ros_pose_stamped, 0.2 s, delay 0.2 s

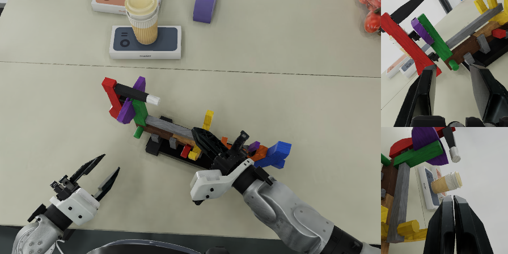R 285 3 164, 61 79 -5, 34 -21 92, 0. L 219 158 112, 87 -48 -8, -45 -71 -54, 32. Camera 62 -18 683, 41 6 -91, 14 -99 0
right_pose: {position: {x: 0.2854, y: 0.0030, z: 0.1639}, orientation: {x: 0.369, y: 0.625, z: 0.683, w: 0.085}}
right_gripper: {position: 0.0000}
left_pose: {position: {x: 0.2189, y: 0.1576, z: 0.1120}, orientation: {x: -0.630, y: 0.379, z: -0.677, w: 0.024}}
left_gripper: {position: 0.0318}

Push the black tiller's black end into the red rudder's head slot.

right_pose: {position: {x: 0.3116, y: 0.0340, z: 0.1748}, orientation: {x: 0.306, y: 0.667, z: 0.669, w: 0.118}}
left_pose: {position: {x: 0.2189, y: 0.1575, z: 0.1119}, orientation: {x: -0.630, y: 0.380, z: -0.676, w: 0.025}}
left_gripper: {position: 0.0320}
